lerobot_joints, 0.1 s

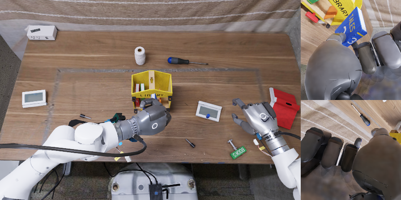R joints -102 -39 32 -123 -50 16 -5, 450 -300 217, 56 28 -78, -82 5 -57, 30, tips -36 -145 233, -32 -180 233, -14 -149 134, 6 -152 126, 27 -156 120. L joints 40 51 18 -145 75 -46 -22, 415 -3 279, 73 -9 -68, 15 -95 29, 14, tips -38 154 229, -38 175 228, -9 137 133, 10 139 129, 36 142 125. Camera 108 25 1037, 43 -1 -90, -1 -100 0
{"right_j1.pos": -101.7, "right_j2.pos": -39.2, "right_j3.pos": 31.9, "right_j4.pos": -123.0, "right_j5.pos": -49.7, "right_j6.pos": 15.7, "right_j7.pos": -4.8, "right_grip.pos": 32, "right_thumb_x.pos": -35.9, "right_thumb_y.pos": -145.1, "right_thumb_z.pos": 233.0, "right_index_x.pos": -32.0, "right_index_y.pos": -180.4, "right_index_z.pos": 232.8, "right_middle_x.pos": -14.3, "right_middle_y.pos": -149.0, "right_middle_z.pos": 134.5, "right_ring_x.pos": 6.0, "right_ring_y.pos": -151.6, "right_ring_z.pos": 125.5, "right_little_x.pos": 26.7, "right_little_y.pos": -155.6, "right_little_z.pos": 120.2, "left_j1.pos": 40.1, "left_j2.pos": 51.4, "left_j3.pos": 17.5, "left_j4.pos": -145.2, "left_j5.pos": 75.2, "left_j6.pos": -45.8, "left_j7.pos": -21.7, "left_grip.pos": 15, "left_thumb_x.pos": -37.5, "left_thumb_y.pos": 154.2, "left_thumb_z.pos": 228.7, "left_index_x.pos": -38.1, "left_index_y.pos": 175.0, "left_index_z.pos": 228.3, "left_middle_x.pos": -9.1, "left_middle_y.pos": 137.4, "left_middle_z.pos": 132.6, "left_ring_x.pos": 10.2, "left_ring_y.pos": 139.4, "left_ring_z.pos": 129.0, "left_little_x.pos": 36.1, "left_little_y.pos": 142.0, "left_little_z.pos": 125.5}

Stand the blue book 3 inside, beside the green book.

{"right_j1.pos": -104.3, "right_j2.pos": -40.3, "right_j3.pos": 34.8, "right_j4.pos": -126.7, "right_j5.pos": -52.9, "right_j6.pos": 13.4, "right_j7.pos": -1.0, "right_grip.pos": 35, "right_thumb_x.pos": -35.9, "right_thumb_y.pos": -145.4, "right_thumb_z.pos": 233.0, "right_index_x.pos": -31.9, "right_index_y.pos": -180.1, "right_index_z.pos": 232.6, "right_middle_x.pos": -14.3, "right_middle_y.pos": -149.0, "right_middle_z.pos": 134.5, "right_ring_x.pos": 6.0, "right_ring_y.pos": -151.6, "right_ring_z.pos": 125.5, "right_little_x.pos": 26.7, "right_little_y.pos": -155.6, "right_little_z.pos": 120.2, "left_j1.pos": 45.3, "left_j2.pos": 51.9, "left_j3.pos": 18.8, "left_j4.pos": -146.6, "left_j5.pos": 90.8, "left_j6.pos": -45.8, "left_j7.pos": -14.4, "left_grip.pos": 0, "left_thumb_x.pos": -37.5, "left_thumb_y.pos": 154.2, "left_thumb_z.pos": 228.8, "left_index_x.pos": -38.1, "left_index_y.pos": 175.0, "left_index_z.pos": 228.2, "left_middle_x.pos": -9.1, "left_middle_y.pos": 137.5, "left_middle_z.pos": 132.5, "left_ring_x.pos": 10.2, "left_ring_y.pos": 139.4, "left_ring_z.pos": 129.0, "left_little_x.pos": 36.1, "left_little_y.pos": 142.1, "left_little_z.pos": 125.4}
